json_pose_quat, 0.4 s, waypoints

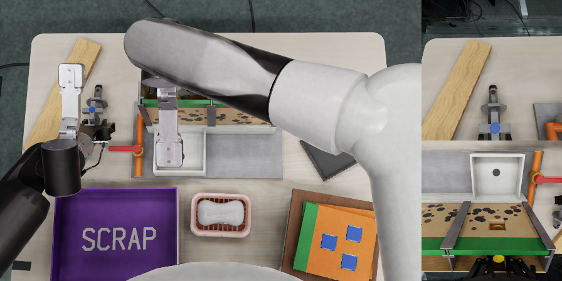R 467 60 182, 12 0 -99, 1 100 0, 16. L 450 240 38, 54 -1 -84, -1 -100 0, 33. Camera 145 -1 1092, 25 0 -97, -1 -100 0
{"right": {"position": [0.467, 0.060, 0.182], "rotation": [0.060, 0.007, 0.998, 0.001], "gripper": 0.016}, "left": {"position": [0.450, 0.240, 0.038], "rotation": [0.001, 0.960, -0.006, 0.280], "gripper": 0.033}}

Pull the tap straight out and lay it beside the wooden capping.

{"right": {"position": [0.467, 0.060, 0.179], "rotation": [0.060, 0.007, 0.998, 0.000], "gripper": 0.000}, "left": {"rotation": [0.001, 0.960, -0.006, 0.281], "gripper": 0.034}}
